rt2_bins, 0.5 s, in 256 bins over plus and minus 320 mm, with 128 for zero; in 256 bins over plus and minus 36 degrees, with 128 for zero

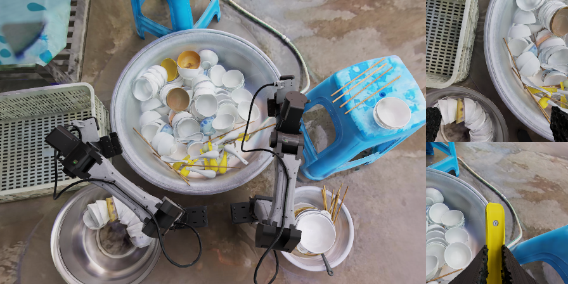R 365 -239 579, 85 -20 -49, -10 -97 22, 13. L 243 359 550, 44 10 -89, 23 -97 1, 93. Camera -21 24 1418, 27 -2 -96, -9 -100 0

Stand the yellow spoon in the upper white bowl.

0 124 74 149 139 93 56 255 128 128 128 128 128 128 1
